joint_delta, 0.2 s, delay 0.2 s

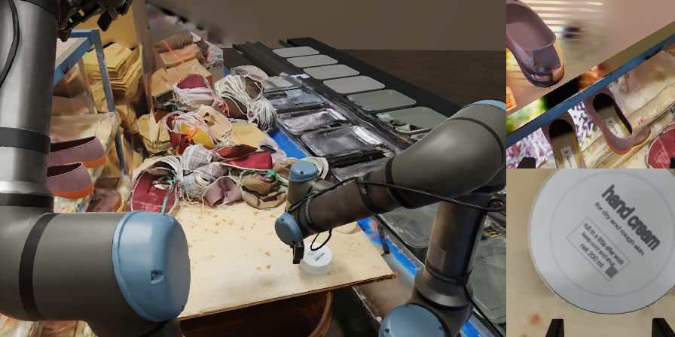R joints -55 -95 -131 -43 91 -229, 414 -173 50, 0 0 -100, -100 10 0, 62. L joints -97 -79 -53 -112 127 -50, 366 290 738, 44 56 -70, 79 -62 0, 88. Camera -417 72 910, 83 -11 -54, -14 -99 0

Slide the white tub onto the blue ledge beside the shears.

R498467477556500493499
